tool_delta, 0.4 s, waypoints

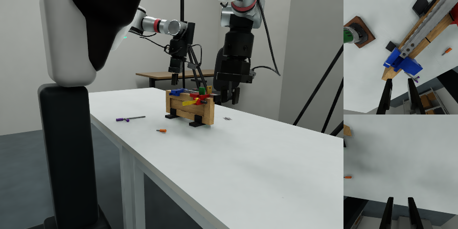R 189 156 813, 3 100 5, 70 2 -71, 30. L 15 152 1240, 7 99 -8, -18 -7 -98, 27. Camera 328, 0 25 97, 100 0 0

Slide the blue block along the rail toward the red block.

R500500500500500500501 L498477501498506548499
